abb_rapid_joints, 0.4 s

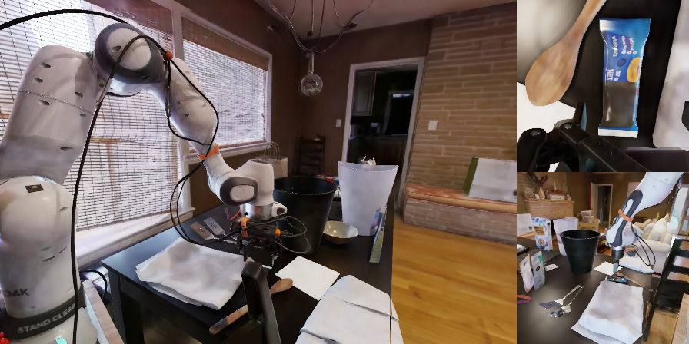R joints 7 20 -19 -134 13 153 -49, 498 -117 60, -1 0 -100, -46 89 0, 88. Camera -1 -580 522, 71 67 -22, 68 -73 1
MoveAbsJ [6.8,20.4,-18.6,-134.2,13.4,152.9,-49.4], vmax, fine, tool0;
g_MoveTo 87.6;

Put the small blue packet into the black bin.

MoveAbsJ [6.0,21.5,-17.9,-133.9,14.5,153.8,-50.4], vmax, fine, tool0;
g_MoveTo 87.8;
